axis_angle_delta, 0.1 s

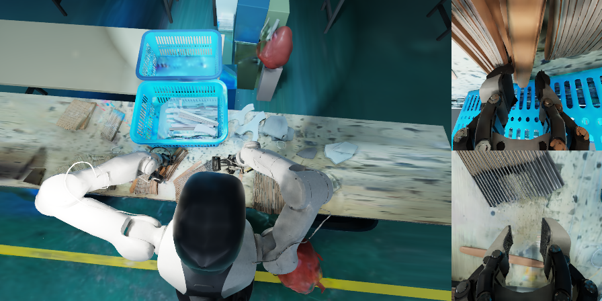R 353 -23 90, -3 50 -86, 99 13 4, 37. L 393 292 35, 39 -17 -90, 39 92 0, 26. Camera 77 -45 1072, 35 2 -94, 8 -100 1

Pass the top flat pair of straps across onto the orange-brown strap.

right position: 0.0 0.0 0.0; gripper: 3.8
left position: 0.2 -0.1 -0.5; rotation: -0.05 -0.42 -0.91 0.1; gripper: 2.6
